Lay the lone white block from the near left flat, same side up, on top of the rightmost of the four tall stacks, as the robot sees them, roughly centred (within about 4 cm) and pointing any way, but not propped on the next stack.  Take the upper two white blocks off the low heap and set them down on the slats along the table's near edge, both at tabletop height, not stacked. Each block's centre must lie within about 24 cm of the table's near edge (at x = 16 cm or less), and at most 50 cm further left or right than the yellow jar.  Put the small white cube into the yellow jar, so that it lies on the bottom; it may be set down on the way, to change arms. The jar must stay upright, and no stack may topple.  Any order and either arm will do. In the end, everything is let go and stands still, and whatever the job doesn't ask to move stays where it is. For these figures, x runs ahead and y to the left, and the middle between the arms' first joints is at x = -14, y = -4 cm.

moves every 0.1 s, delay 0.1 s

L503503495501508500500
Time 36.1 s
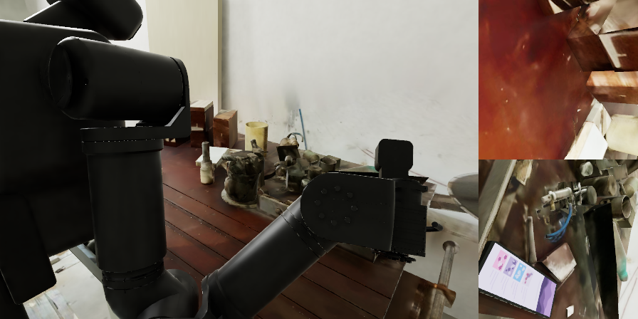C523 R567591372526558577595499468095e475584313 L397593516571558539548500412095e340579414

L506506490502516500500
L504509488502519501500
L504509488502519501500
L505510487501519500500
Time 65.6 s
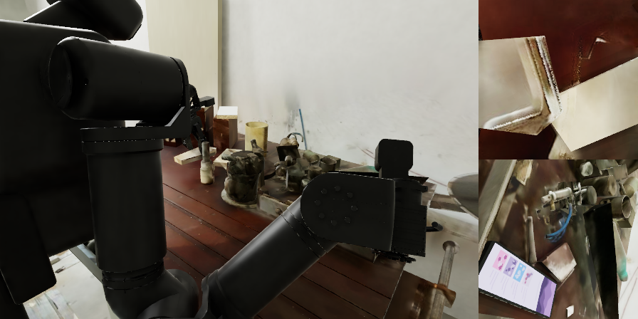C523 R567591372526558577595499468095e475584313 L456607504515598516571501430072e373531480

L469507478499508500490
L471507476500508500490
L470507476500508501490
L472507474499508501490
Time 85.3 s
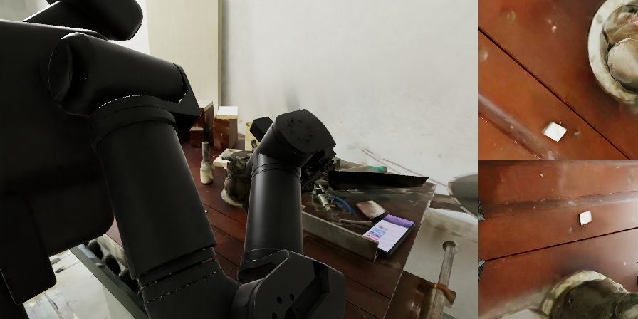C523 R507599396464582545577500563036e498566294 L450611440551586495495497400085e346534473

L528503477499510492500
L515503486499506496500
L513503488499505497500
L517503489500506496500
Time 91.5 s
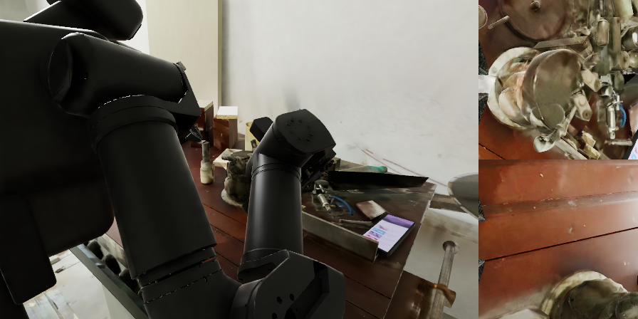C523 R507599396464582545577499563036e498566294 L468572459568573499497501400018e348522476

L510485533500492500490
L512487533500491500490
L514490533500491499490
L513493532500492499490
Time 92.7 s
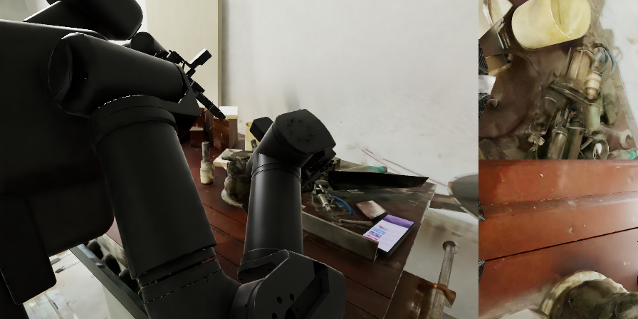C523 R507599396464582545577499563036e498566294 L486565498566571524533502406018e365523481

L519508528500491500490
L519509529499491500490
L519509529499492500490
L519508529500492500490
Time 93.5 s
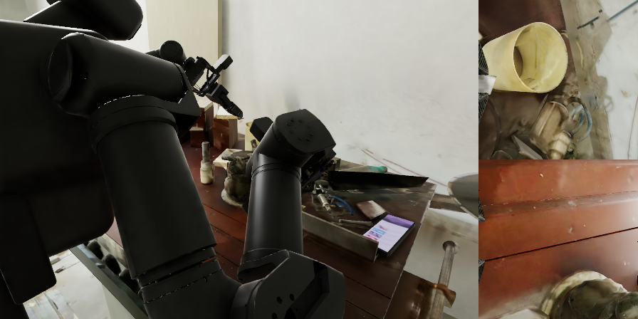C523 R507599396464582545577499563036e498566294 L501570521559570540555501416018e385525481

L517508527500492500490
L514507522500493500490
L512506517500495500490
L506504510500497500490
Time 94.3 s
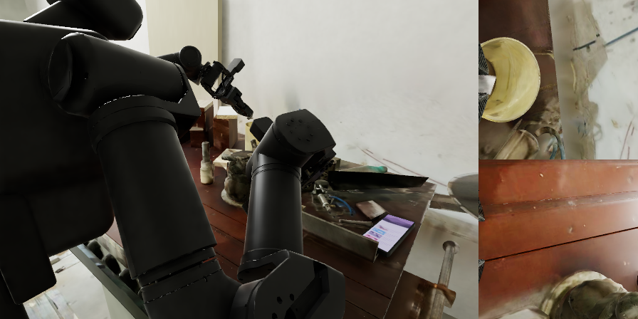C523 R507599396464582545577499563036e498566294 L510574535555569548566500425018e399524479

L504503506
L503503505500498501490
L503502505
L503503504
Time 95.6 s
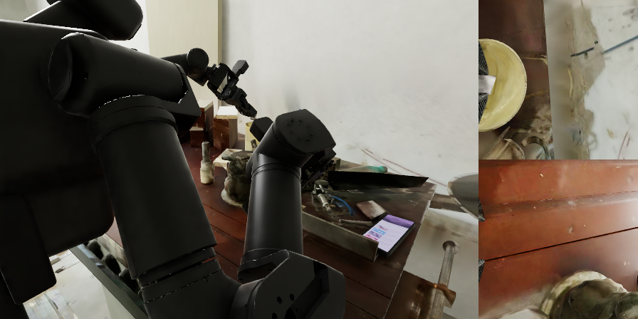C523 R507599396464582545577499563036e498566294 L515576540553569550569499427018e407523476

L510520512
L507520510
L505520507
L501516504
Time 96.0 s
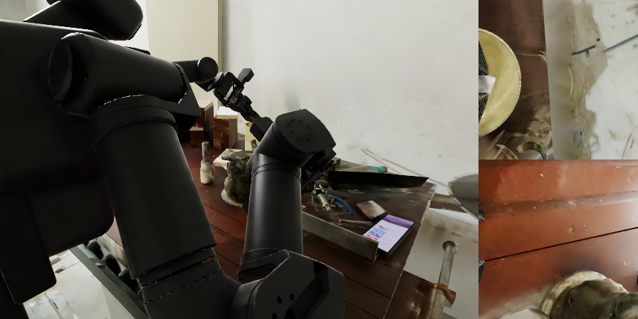C523 R507599396464582545577499563036e498566294 L519583544553569550569499427018e415523471

L499513501
L498509501500500501514
L499506499500500501510
L499503500500500501507
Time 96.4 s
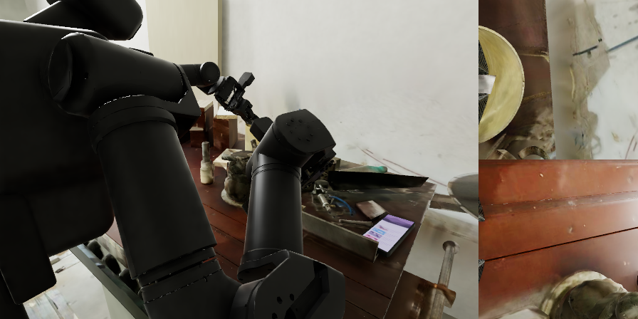C523 R507599396464582545577499563036e498566294 L520587545552569550569500428022e418524469

L500503499
L499502499
hold
hold
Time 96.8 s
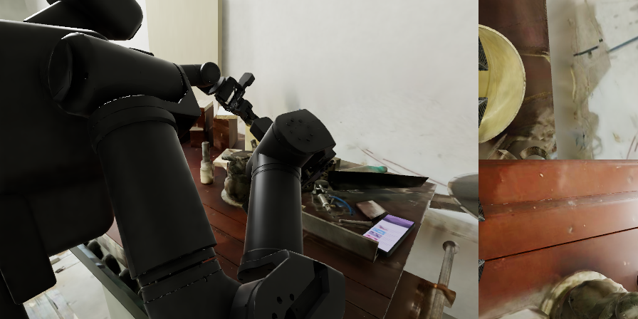C523 R507599396464582545577499563036e498566294 L520588545552569550569500428026e419524469

L500480500
L500457500
L497451496501500498522
L491462490501500498522
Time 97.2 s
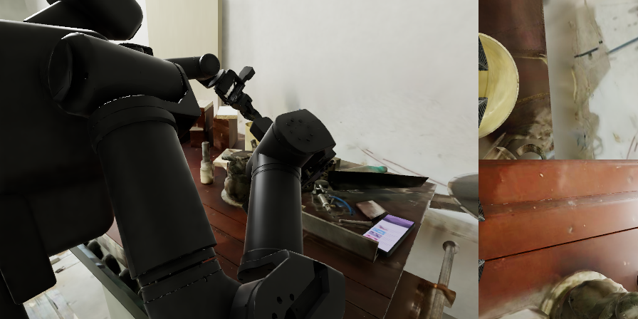C523 R507599396464582545577499563036e498566294 L519579544551570550569501428028e417520471

L485476485500501499539
L486478483500501499528
L492486490500501500519
L498495496500501500507
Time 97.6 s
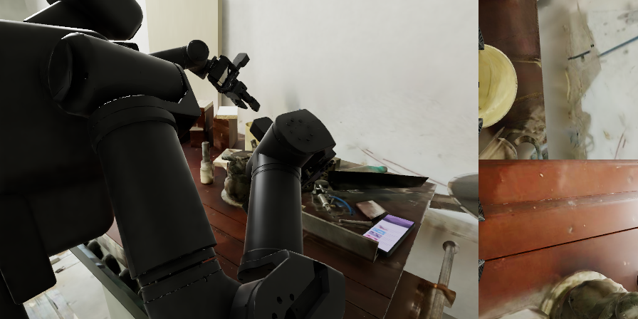C523 R507599396464582545577499563036e498566294 L514569540552569551569501428062e406519476

hold
L501498500
hold
hold
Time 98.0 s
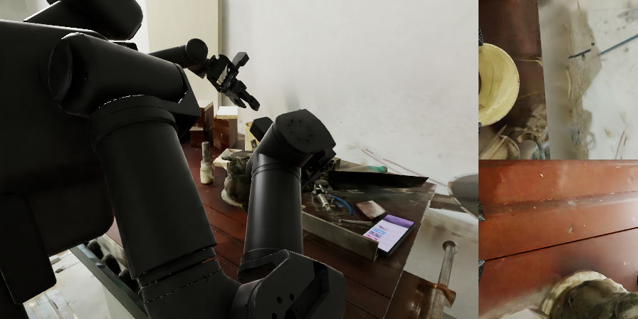C523 R507599396464582545577499563036e498566294 L513568539552569550569501427069e405519477

hold
hold
hold
hold
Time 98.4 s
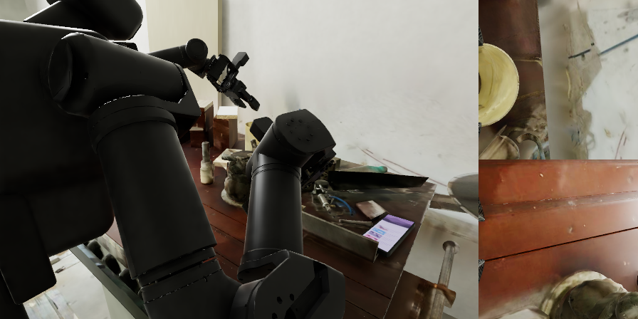C523 R507599396464582545577499563036e498566294 L513568539552569550569501427069e405519477

hold
hold
hold
hold
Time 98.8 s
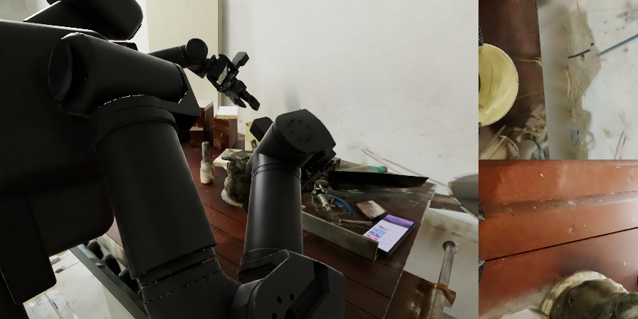C523 R507599396464582545577499563036e498566294 L513568539552569550569501427069e405519477

hold
hold
hold
hold
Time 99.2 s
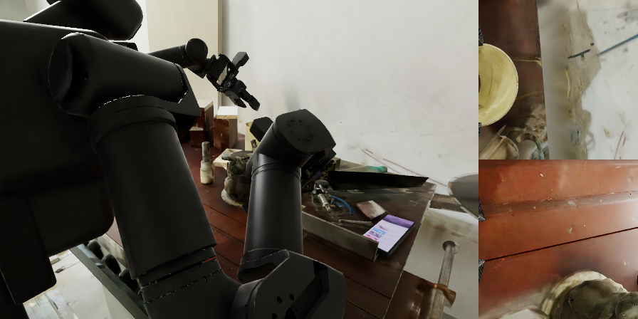C523 R507599396464582545577499563036e498566294 L513568539552569550569501427069e405519477

done
